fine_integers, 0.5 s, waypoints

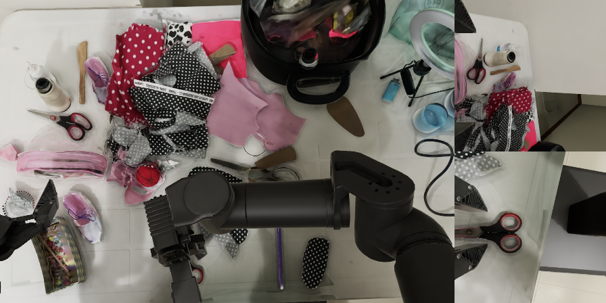R 195 98 33, -24 -4 -97, -16 99 0, 44. L 378 331 254, 80 -21 -56, -27 -96 -3, 108. Camera 224 0 1029, 18 -2 -98, -12 -99 0
19507,9756,3283,2285,-28922,268,4439,37799,33076,25439,26558,-3849,14203,10800

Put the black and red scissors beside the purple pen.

19216,9674,1019,2350,-28864,275,4563,37799,33075,25439,26557,-3849,14203,10800
